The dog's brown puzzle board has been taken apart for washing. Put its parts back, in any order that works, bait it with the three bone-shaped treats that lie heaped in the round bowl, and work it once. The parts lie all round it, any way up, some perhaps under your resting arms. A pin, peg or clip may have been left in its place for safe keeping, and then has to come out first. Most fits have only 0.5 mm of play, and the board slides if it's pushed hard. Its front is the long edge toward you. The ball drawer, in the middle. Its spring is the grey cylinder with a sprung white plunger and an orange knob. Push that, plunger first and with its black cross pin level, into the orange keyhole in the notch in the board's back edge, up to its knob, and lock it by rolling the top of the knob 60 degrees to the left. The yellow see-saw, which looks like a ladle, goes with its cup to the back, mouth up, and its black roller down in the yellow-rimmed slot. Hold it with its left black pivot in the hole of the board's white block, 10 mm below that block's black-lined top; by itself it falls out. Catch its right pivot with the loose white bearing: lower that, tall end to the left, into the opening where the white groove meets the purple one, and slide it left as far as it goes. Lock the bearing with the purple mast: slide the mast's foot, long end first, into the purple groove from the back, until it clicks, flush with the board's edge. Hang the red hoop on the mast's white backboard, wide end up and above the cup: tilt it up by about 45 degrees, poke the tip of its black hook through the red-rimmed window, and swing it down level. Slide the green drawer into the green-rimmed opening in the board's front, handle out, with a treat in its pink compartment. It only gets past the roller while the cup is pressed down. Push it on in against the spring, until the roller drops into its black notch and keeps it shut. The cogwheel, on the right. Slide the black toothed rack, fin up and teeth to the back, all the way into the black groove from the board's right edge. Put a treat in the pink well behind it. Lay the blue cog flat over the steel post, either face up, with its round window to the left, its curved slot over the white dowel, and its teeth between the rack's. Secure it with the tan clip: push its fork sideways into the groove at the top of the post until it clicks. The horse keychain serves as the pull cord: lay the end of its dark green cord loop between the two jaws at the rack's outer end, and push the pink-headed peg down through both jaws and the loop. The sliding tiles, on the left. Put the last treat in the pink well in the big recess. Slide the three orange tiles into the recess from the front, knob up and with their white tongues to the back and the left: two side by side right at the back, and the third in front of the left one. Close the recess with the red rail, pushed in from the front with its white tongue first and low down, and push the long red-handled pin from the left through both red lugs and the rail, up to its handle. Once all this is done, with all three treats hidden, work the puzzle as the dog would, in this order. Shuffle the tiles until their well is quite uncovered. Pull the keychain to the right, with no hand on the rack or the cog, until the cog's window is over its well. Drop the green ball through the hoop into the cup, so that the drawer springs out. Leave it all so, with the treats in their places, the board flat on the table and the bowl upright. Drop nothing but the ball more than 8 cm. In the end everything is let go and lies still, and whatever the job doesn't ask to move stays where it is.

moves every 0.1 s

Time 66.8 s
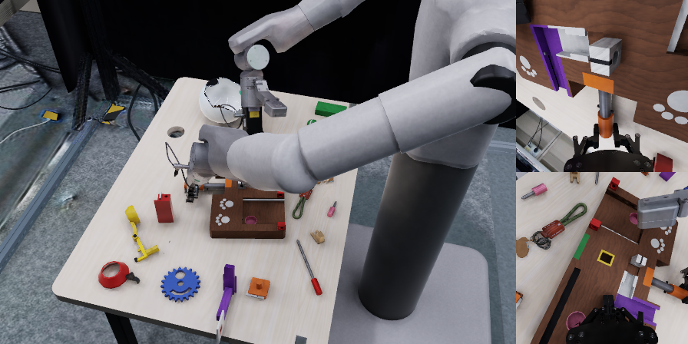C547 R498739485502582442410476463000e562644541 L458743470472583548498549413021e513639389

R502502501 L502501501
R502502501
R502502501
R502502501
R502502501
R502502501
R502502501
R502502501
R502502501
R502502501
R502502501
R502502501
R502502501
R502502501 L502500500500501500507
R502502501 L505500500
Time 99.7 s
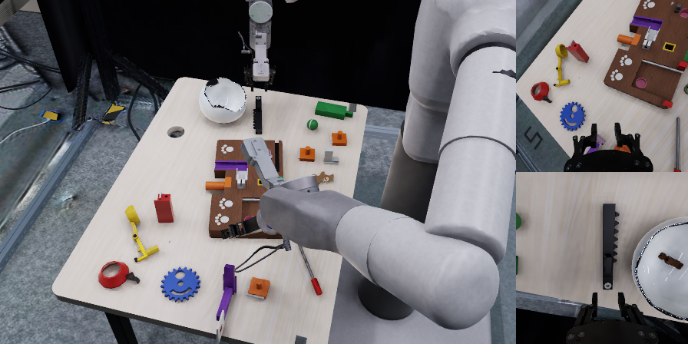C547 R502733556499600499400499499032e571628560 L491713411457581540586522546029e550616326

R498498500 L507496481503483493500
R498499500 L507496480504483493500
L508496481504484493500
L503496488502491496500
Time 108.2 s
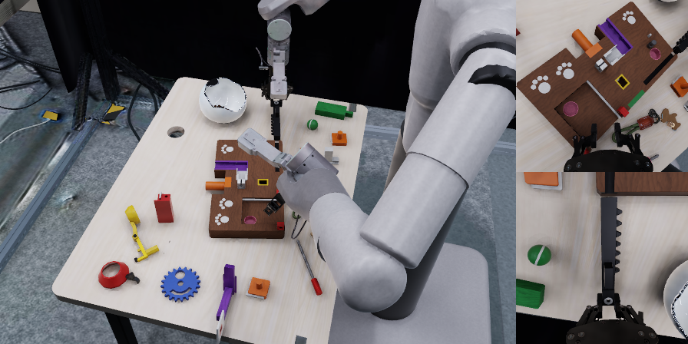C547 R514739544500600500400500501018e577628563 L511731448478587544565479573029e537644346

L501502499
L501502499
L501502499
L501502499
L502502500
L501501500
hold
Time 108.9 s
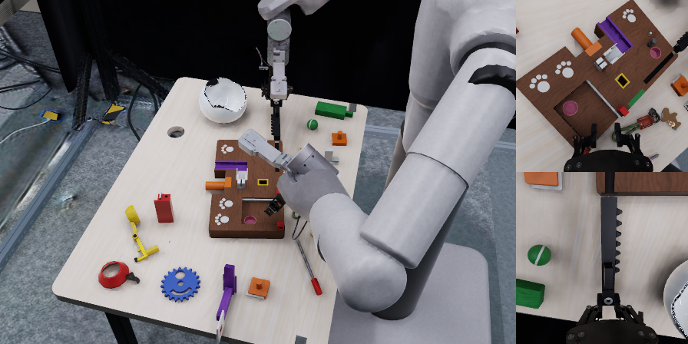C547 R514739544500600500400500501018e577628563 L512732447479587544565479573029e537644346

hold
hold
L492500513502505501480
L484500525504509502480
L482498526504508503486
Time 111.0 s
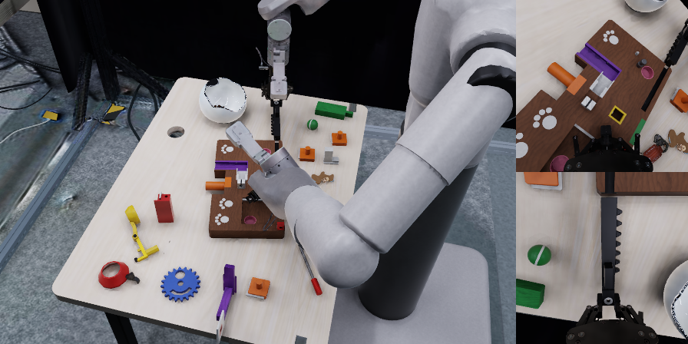C547 R514739544500600500400500501018e577628563 L502739463483582555578476558000e530649358

L501503500
L501503499
L502503498
L502503498
L502503498
L502503498
L502503498
L502503498
L502503498
L502503498
L502503498
L502503498
L502503498
R500499496502501500490 L502503498
R499498493503501500490 L502503498
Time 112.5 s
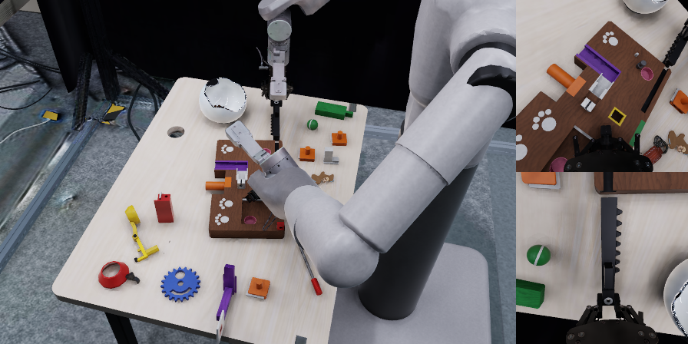C547 R515739544500600502400500503018e577628563 L502739463483581556578476558000e530649358

R499498492 L502503498
R498498494 L502503498
R498499497 L502503498
R498499498 L502503498
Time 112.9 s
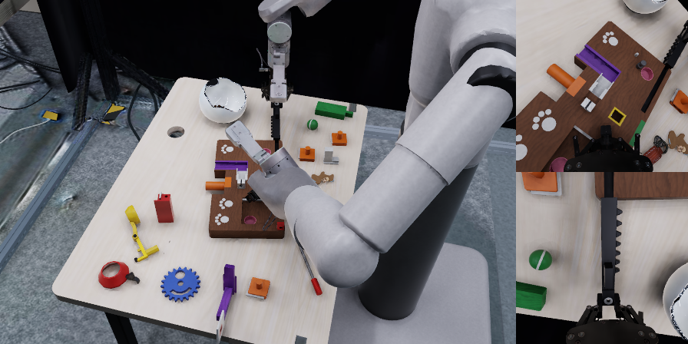C547 R515738543500600503400500503018e577628563 L502739463483581556578476558000e530649358

R498499498 L502503498
R499500498 L502503498
R500500498 L502503498
L502503498
R499500498 L502503498
R499500498 L502503498
R498500498 L502503498
R498500498 L502503498
R499500498499499500490 L502503498
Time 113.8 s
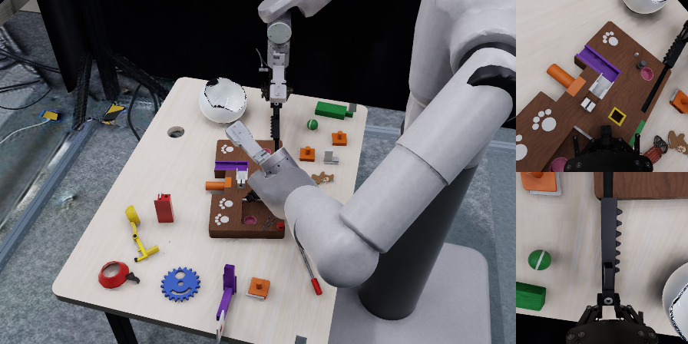C547 R514738543500600503400500503018e576628563 L502739463483581556578476558000e530649358

R500499498 L502503498
R500499498 L502503498
R501499498 L502503498
R500500498 L502503498
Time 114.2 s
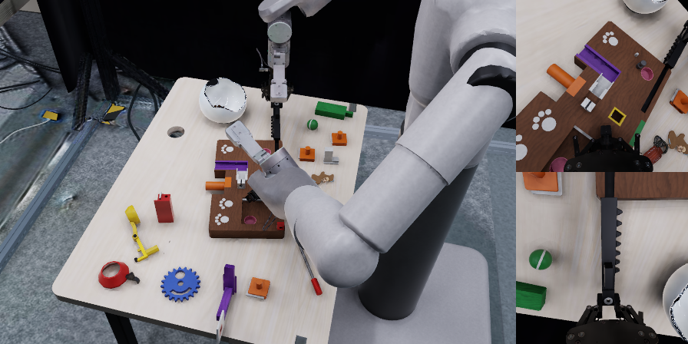C547 R515738543500600502400500502018e577628563 L502739463483581556578476558000e530649358

R499500498498500500490 L502503498
R499500497 L502503498
R499501496 L502503498
R499501495 L502503498
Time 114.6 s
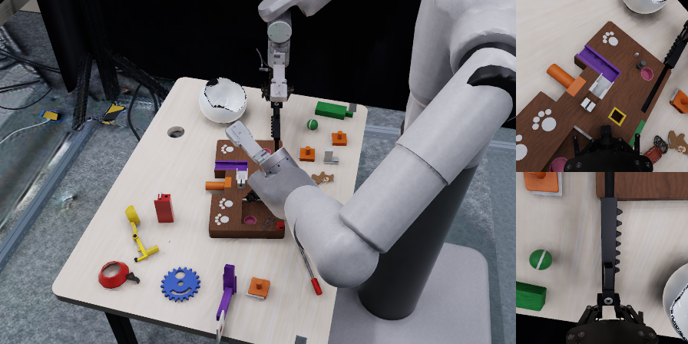C547 R515738543500600501400500502018e577628563 L502739463483581556578476558000e530649358

R499502494 L502503498
R499501494 L502503498
R499501494 L502503498
R499500494 L502503498
R499500494 L502503498
R499500494 L502503498
R499500494 L502503498
R499500494 L502503498
R499500494 L502503498
R499500495 L502503498
R499500495 L502503498
R499500495 L502503498
R499500495 L502503498
R499500495 L502503498
R499500497 L502503498
R499500499 L502503498
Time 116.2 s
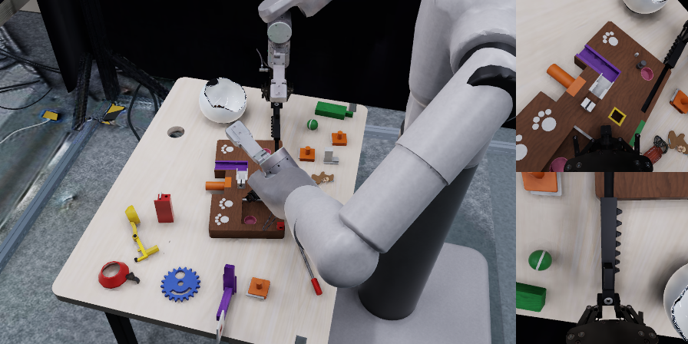C547 R515739543500600502400500503018e577628563 L502739463483581556578476558000e530649358

L502503498
R499500500 L502503498
R500500502 L502503498
R500500502 L502503498
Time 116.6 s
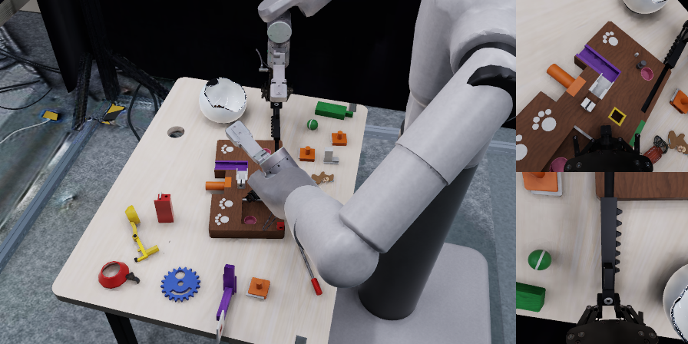C547 R514739543500600501400500502018e577628563 L502739463483581556578476558000e530649358

R500500502 L502503498
R500500502 L502503498
R500500502 L502503498
R500500502 L502503498
R500500502 L502503498
R500499502 L502503498
L502503498
L502503498
L502503498
L502503498
L502503498
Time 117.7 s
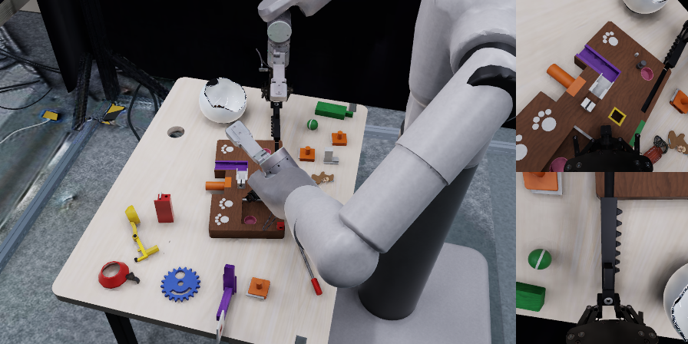C547 R515739543500600501400500502018e577628563 L502739463483581556578476558000e530649358

L502503498
L502503498
R499501500498500500490 L502503498
R499502499 L502503498
R500503499 L502503498
R501502498 L502503498
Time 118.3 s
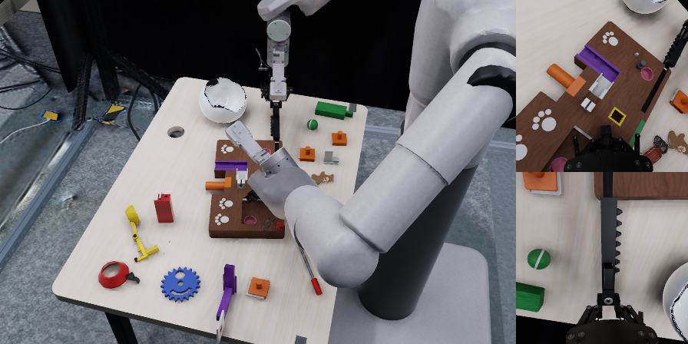C547 R514739543500600499400500502018e577628563 L502739463483581556578476558000e530649358

R500502498 L502503498
R499501498 L502503498
R500501498 L502503498
R501501498 L502503498
R502501498 L502503498
R502501498 L502503498
R501501499 L502503498
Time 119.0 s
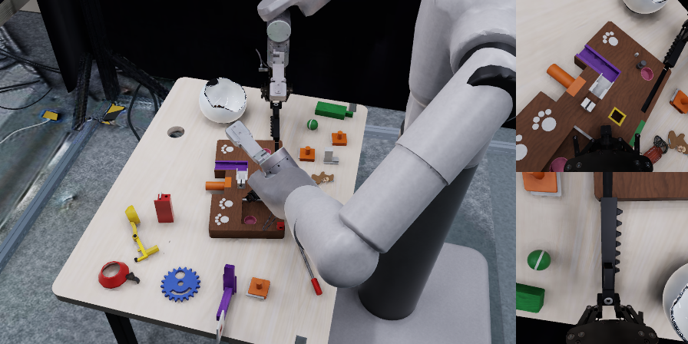C547 R514739543500600499400500502018e577628563 L502739463483581556578476558000e530649358

R500501499 L502503498
R500501498 L502503498
R499501498 L502503498
R500501498 L502503498
R501501498 L502503498
R501501498 L502503498
R502501498 L502503498
R501501498 L502503498
R500501498 L502503498
R500501497501500500490 L502503498
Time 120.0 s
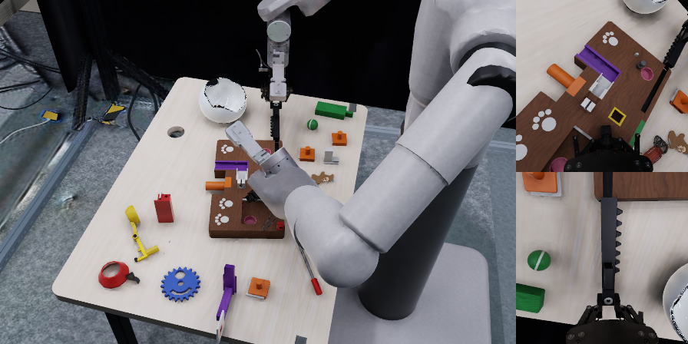C547 R514739543500600499400500502018e577628563 L502739463483581556578476558000e530649358

R500500496 L502503498
R500500495 L502503498
R500499494501499500490 L502503498
R500500494 L502503498
